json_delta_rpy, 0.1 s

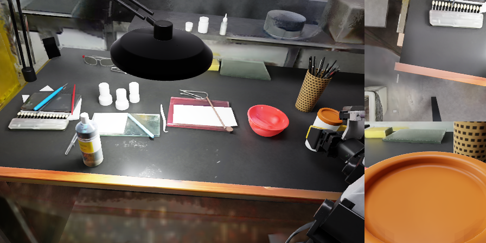R 299 -492 65, 98 1 -18, 1 -100 -1, 56. L 276 358 303, 45 0 -89, -1 -100 -1, 94. Camera -145 3 484, 75 -17 -63, -16 -98 8

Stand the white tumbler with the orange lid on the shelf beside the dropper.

{"right": {"grip": 0.50}}
